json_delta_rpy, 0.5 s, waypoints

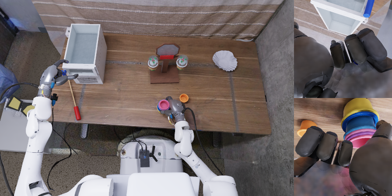R 458 -70 74, 22 38 -90, -88 48 -1, 74, tips -59 -123 234, -61 -211 235, -22 -142 136, 2 -144 130, 17 -149 127. L 548 437 346, 46 -53 -71, 76 65 0, 82, tips -83 123 215, -85 219 215, -40 149 120, -16 154 117, 1 158 112. Camera 50 49 1221, 38 0 -93, 2 -100 1

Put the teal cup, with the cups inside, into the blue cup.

{"right": {"position": {"x": -1.0, "y": -1.2, "z": -12.3}, "rotation": {"roll": -0.4, "pitch": 0.1, "yaw": 0.1}, "grip": 0.94, "thumb": {"thumb_x": -2.8, "thumb_y": 7.4, "thumb_z": -0.9}, "index": {"index_x": -3.1, "index_y": -6.3, "index_z": -1.1}, "middle": {"middle_x": 0.0, "middle_y": 0.1, "middle_z": 0.1}, "little": {"little_x": 0.0, "little_y": 0.1, "little_z": 0.1}}, "left": {"position": {"x": 0.0, "y": 0.0, "z": 0.1}, "grip": 0.89, "thumb": {"thumb_x": 0.1, "thumb_y": 0.3, "thumb_z": 0.1}, "index": {"index_x": 0.2, "index_y": -0.3, "index_z": 0.1}, "little": {"little_x": 0.0, "little_y": 0.1, "little_z": -0.1}}}
